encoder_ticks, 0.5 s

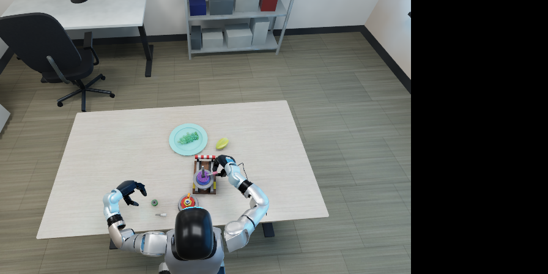R joints -65 -58 57 3 16 38 8, 349 -114 142, -26 76 -60, 96 23 -12, 14, tips -53 71 112, -48 90 118, -62 49 36. L joints -20 49 17 30 5 -36 -58, 240 263 143, -35 -47 -81, 82 -57 -3, 43, tips 4 55 125, 4 107 131, 42 42 54. Camera -154 -32 1215, 56 -3 -83, -7 -100 -1
1310,1392,2695,2083,2230,2479,2143,14,-53,71,112,-48,90,118,-62,49,36,1817,2606,2246,2390,2105,1642,1384,43,4,55,125,4,107,131,42,42,54

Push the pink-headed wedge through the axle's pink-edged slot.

1310,1402,2704,2028,2212,2536,2094,0,-53,71,112,-48,91,118,-62,49,36,1817,2606,2246,2390,2105,1642,1384,48,4,56,125,4,107,131,42,42,54
